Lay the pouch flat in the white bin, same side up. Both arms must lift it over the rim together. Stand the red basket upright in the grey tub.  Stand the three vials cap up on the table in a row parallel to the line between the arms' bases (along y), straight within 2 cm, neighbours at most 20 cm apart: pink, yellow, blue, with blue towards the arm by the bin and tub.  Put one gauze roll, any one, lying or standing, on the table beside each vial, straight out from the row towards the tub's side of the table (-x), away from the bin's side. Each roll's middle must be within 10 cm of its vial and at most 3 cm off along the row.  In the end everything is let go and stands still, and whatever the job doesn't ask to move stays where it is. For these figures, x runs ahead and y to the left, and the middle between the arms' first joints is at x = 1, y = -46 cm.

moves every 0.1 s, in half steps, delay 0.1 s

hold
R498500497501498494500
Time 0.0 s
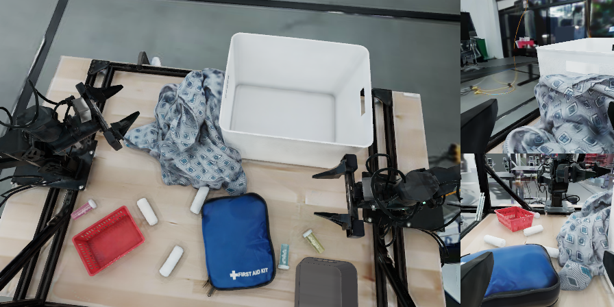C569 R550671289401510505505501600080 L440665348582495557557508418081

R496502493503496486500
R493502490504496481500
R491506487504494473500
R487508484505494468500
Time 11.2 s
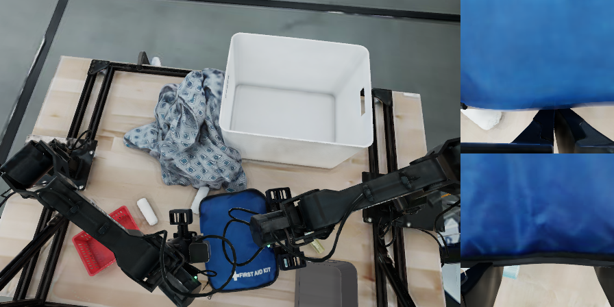C569 R530699272482598499487499599064 L484703270547582533509533406000

R484490498498500508500 L514486503500498493500
R486490497500500507500 L514486503500498493500
R485490496499500506500 L515486504500498493500
R484490498499500506500 L513486506498498494500
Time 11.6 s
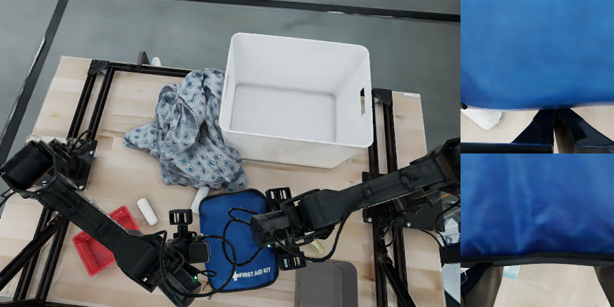C569 R530699272482598499487499599064 L484702269547582533509533406000

R484490498500500507500 L513488506
R483490497498500508500 L515488504498496494500
R486492497499500506500 L514486503500496493500
R486490497499500506500 L513486506501498494500
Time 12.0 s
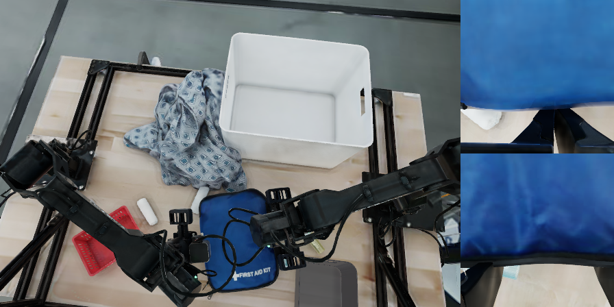C569 R530699272482598499487499599064 L484702269547582533509533406000

R484490498500500507500 L514486503498498494500
R486490497500500507500 L514488503498498494500
R486490497497500507500 L513488506500496493500
R484490498497500507500 L513488506500498493500
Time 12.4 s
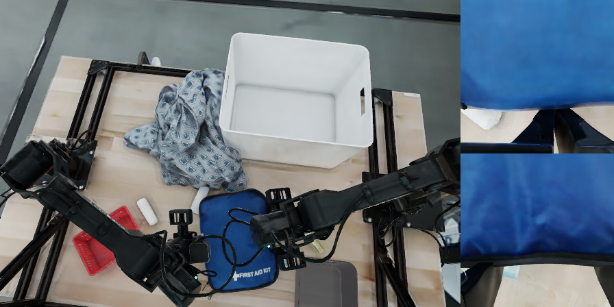C569 R531699272482598499487499599064 L484702269547582533509533406000

R484490498499500506500 L512486504498498494500
R486490497500500507500 L514486503
R483490497500500507500 L514486503498498494500
R486490497499500506500 L513486506501498494500
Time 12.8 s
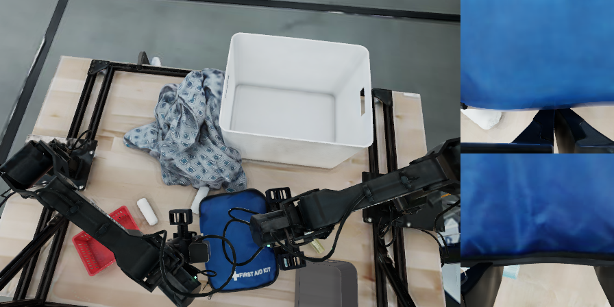C569 R531699272482598499487499599064 L484703269547582533509533406000

R485488496497500507500 L513486506501496494500
R483490497498500508500 L514486503498496494500
R484492498500500507500 L514488503498498494500
R486490497499500506500 L513488506498498494500
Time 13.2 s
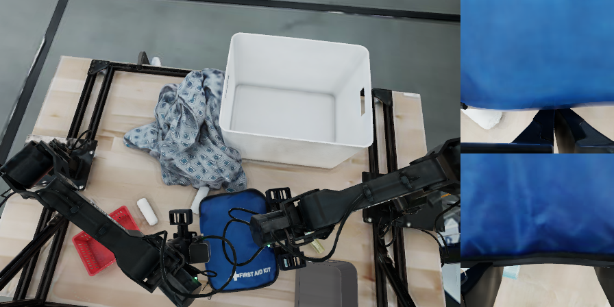C569 R530699272482598499487499599064 L484702269547582534509533406000

R486490497499500506500 L513488506500498493500
R484488498498502508500 L515486504500496493500
R483490497500500507500 L512486504498498494500
R483490497499500506500 L514486503498498494500
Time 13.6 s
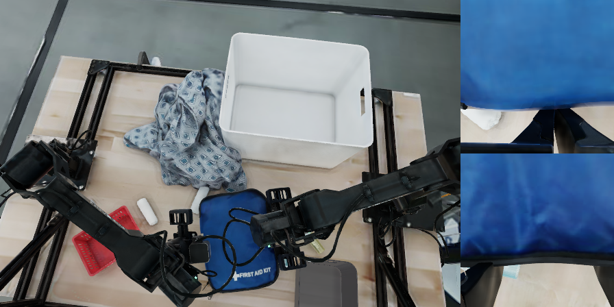C569 R531699272482598499487499599064 L484703269547582533509533406000

R484490498499500506500 L513488506501498494500
R484490498498500508500 L515484504500498493500
R486490497498500508500 L514486503498498494500
R486490497499500506500 L512488504498496494500
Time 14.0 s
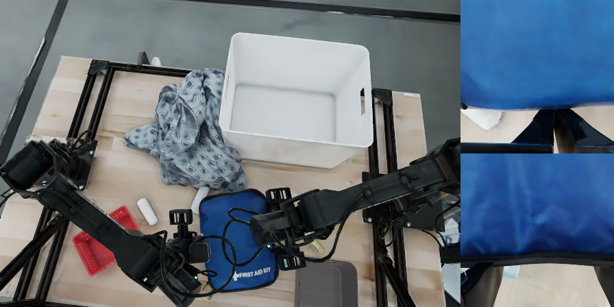C569 R530699272482598499487499599064 L484703269547582533509533406000

R486490497 L515486504498496494500
R483490497499500506500 L515486504500498493500
R483490497498500508500 L513486506500498493500
R486490497498500508500 L513488506498498494500
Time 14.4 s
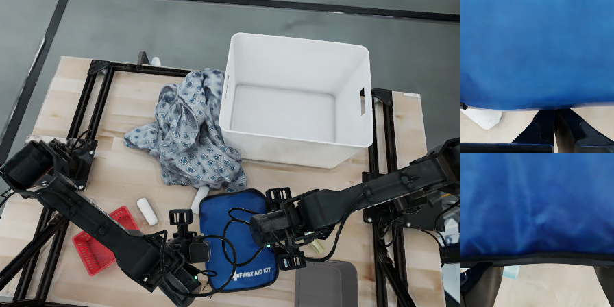C569 R530699272482598499487499599064 L484703269547582533509533406000

R486490497499500506500 L512486504498498494500
R486490497 L514486503500496493500
R483490497499500506500 L512486504501496494500
R483492497499500506500 L514486503
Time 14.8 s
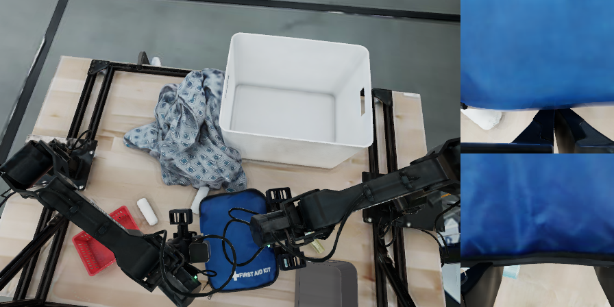C569 R530699272482598499487499599064 L484702270547582534509533406000

R484490498500500507500 L515486504498498494500
R486490497498500508500 L515486504498498494500
R486490497497500507500 L513488506498498494500
R486480500498500508500 L516476506500498493500
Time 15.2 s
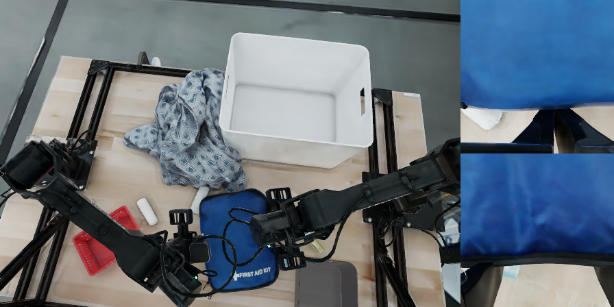C569 R531699272482598499487499599064 L484702270547582534510533406000

R487468502498500508500 L518464509503498493500
R487460502498500508500 L521456510503498493500
R487460502499502510500 L522456512503498493500
R485460503499502510500 L522458512503500493500
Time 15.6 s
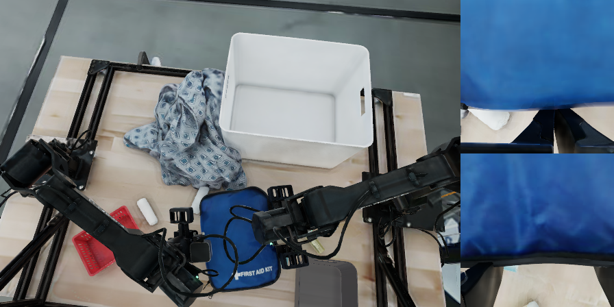C569 R531695273482598499487499599064 L485699270546582535509535407000

R485464503499500510500 L521460510501500494500
R486462504498500508500 L522460512503498493500
R489462505499502510500 L523458513502498492500
R490460507498502511500 L523456516502498492500
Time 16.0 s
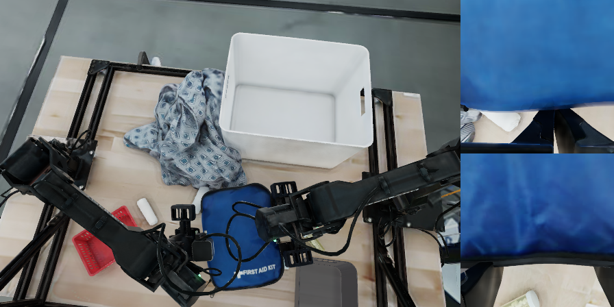C569 R532690274481598499487499599064 L486694271546581535507536407000

R489462505498502511500 L524456518503498493500
R490462507498502511500 L523458516503500493500
R492462506499504510500 L525458519503500491500
R492462506499504510500 L527460518503500491500
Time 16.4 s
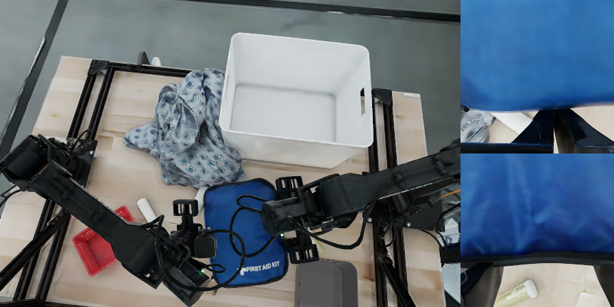C569 R534685275480598499489499599064 L488688273546581536506538408000

R490462507498504511500 L527458518504500492500
R490464507498504511500 L525456519503500493500
R488462508499502513500 L523458521503500493500
R486462507499502513500 L524460518502500492500
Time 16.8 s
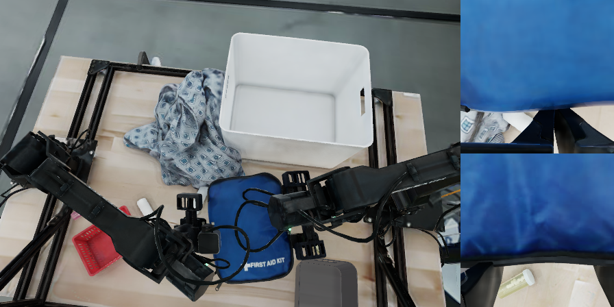C569 R536680277479598499491499600064 L490683276547580537503541409000

R487464506499504513500 L524460518503500491500
R487464506499504513500 L524460518504500492500
R484462506497504514500 L524460518503500493500
R484462508497504514500 L524460518502500492500
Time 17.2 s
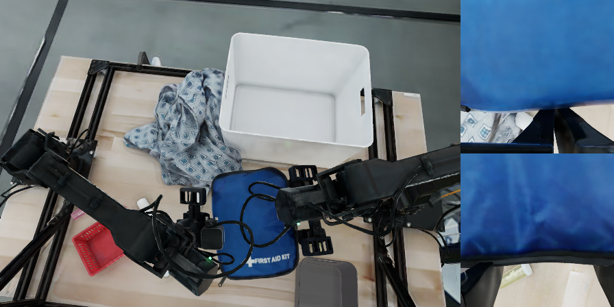C569 R539675279478598500492499600064 L492678278548579538502543410000

R484464508499504513500 L523460521503500491500
R483462507498504516500 L522460519503502493500
R483462507498504516500 L522458519503502493500
R480462506498504516500 L522460519504500492500
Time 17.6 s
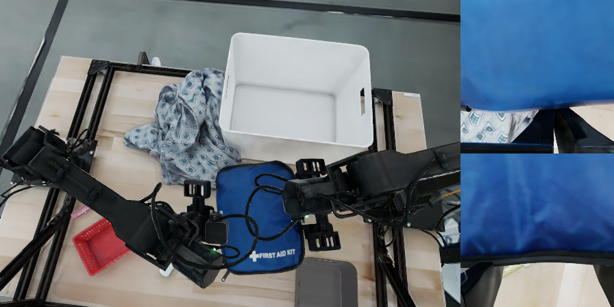C569 R541670280478598500494499600064 L494673281549578539500545411000

R479464504498504516500 L521462517502500492500
R481464508498504516500 L522464519502500492500
R481464508499504517500 L523464521503502493500
R479462509499506517500 L523464521503502493500
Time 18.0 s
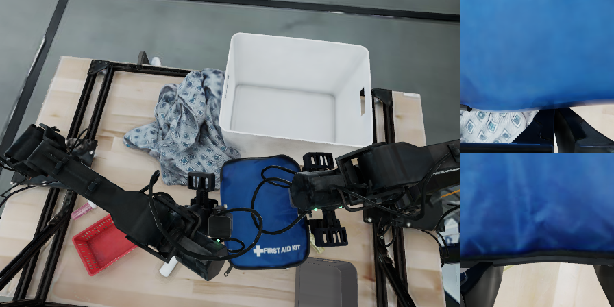C569 R543665282477597500496499600064 L497668284551577539498547412000

R478464510499504517500 L521464520503502493500
R478464510497504517500 L521464520503502493500
R476464511498504518500 L522464522503502493500
R478464510499506517500 L521464520503502493500
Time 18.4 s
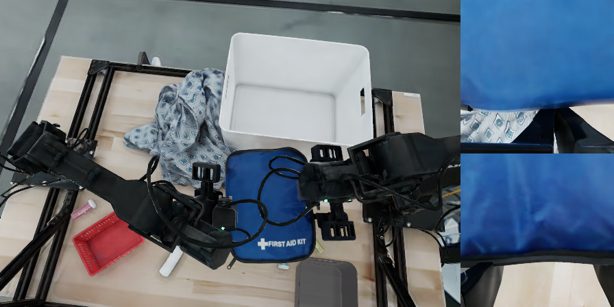C569 R546660285476597501499499600064 L499664288552576540496549413000

R477466508499504517500 L521468517503502493500
R475468509498504518500 L521470520503502493500
R476470514499504517500 L522472522503502493500
R475468517501504519500 L523472523503502493500
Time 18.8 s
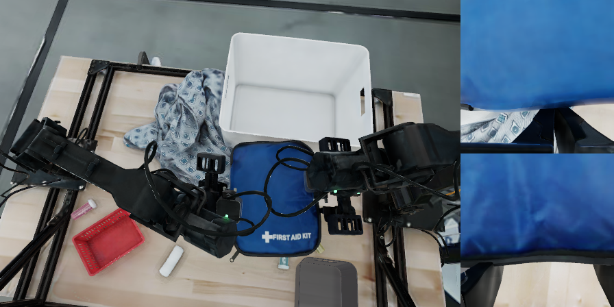C569 R548656287475597501502499600064 L501659291553575540494551414000

R474468515499504520500 L520472523503502493500
R472470516499504520500 L520474523501502494500
R472472519499504520500 L521478524501502494500
R473472521501504519500 L521478524503502493500
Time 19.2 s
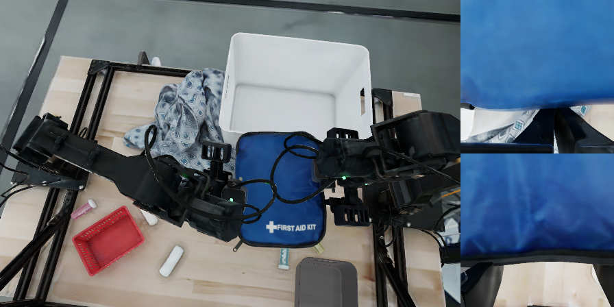C569 R550653290474597502504499600064 L504656296554574541492553415000

R472472519501504519500 L520480523503504493500
R471474522499504520500 L518480524501504494500
R469476523500502522500 L518484527501502494500
R469478523502502521500 L519484526501502494500
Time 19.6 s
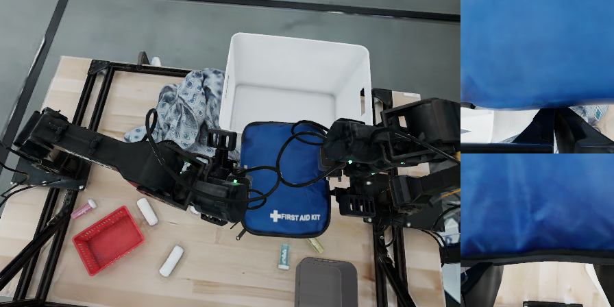C569 R552651295473596503507499600064 L506654301555572541491555417000

R469478523502502521500 L518486524503504493500
R469480526502502521500 L518484524503504493500
R470482527502502521500 L519488526502502496500
R470482527502502521500 L518490524501502494500
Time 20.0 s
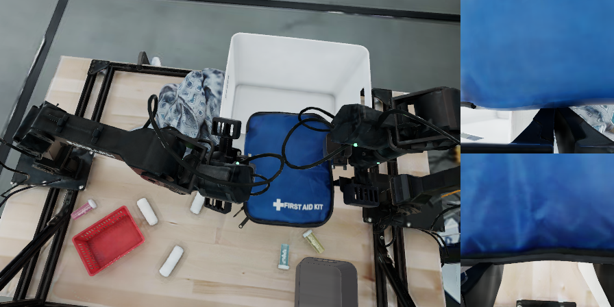C569 R554650299472596504509499600064 L508652307557571542490557418000

R468482528502502521500 L518488524501504494500
R469482530502502521500 L518492524501504494500
R468482528503502519500 L519490521501504494500
R468482528503500519500 L516490521501502494500
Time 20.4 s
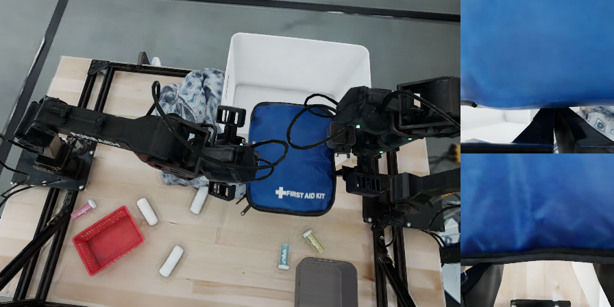C569 R556650304471596504512500599064 L510652313557570542489558419000

R469482530503500519500 L517490522503502493500
R470484534503500519500 L518492524504502495500
R472484533503500519500 L518494524
R472484533503500519500 L518492524501504494500
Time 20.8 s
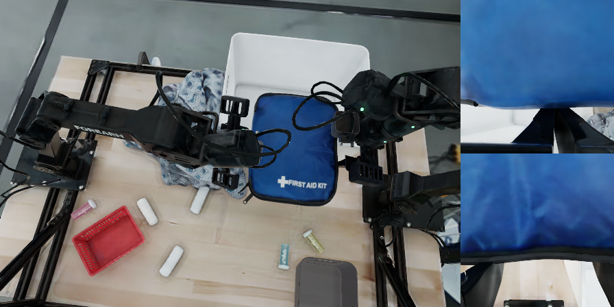C569 R558649309469595504513500599064 L512652319558569544489560421000

R474486534505500518500 L518492524502504496500
R477486534506498516500 L519494521502504496500
R476486533506498516500 L518490517501504494500
R479486531504498514500 L518492517501502494500
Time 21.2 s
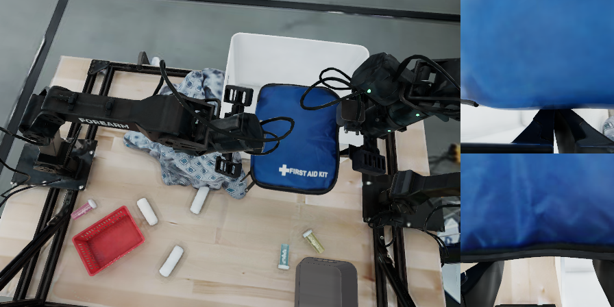C569 R559648314465594506515499599064 L514652325558568545487562422000

R481490532504498514500 L518492517503502493500
R482490534504498514500 L521492520503502493500
R484490534503498512500 L521490520503502493500
R484488534503496512500 L521488520503502493500
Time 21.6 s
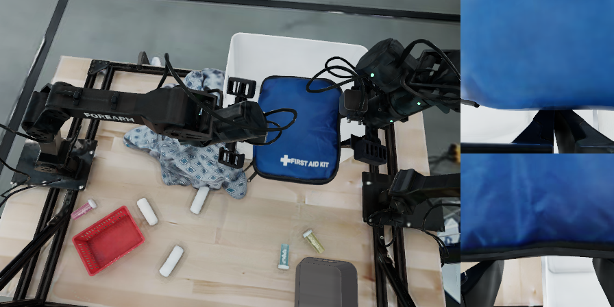C569 R560648319463593507516499599064 L515653331557567547488564424000

R486490533502496511500 L522490519501504494500
R491492530501496509500 L526488517502504492500
R492494524500496507500 L528484513501504490500
R494494523500496507500 L531480511501504487500
